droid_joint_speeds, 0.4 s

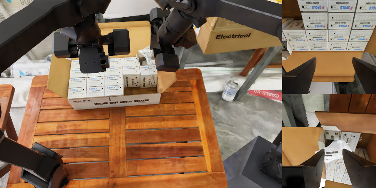R joints -10 112 100 -56 -8 129, 329 16 136, 18 35 -92, -98 -3 -21, 27. L joints 28 86 78 -64 -10 151, 301 179 170, 34 1 -94, -2 100 0, 60. Camera -111 80 636, 51 -3 -86, -5 -100 1

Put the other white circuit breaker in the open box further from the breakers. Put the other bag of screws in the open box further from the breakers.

[0.06, 0.19, -0.01, 0.20, 0.01, 0.01, 0.74, 0.00, 0.00, 0.00, 0.00, 0.00, 0.00, 0.30]
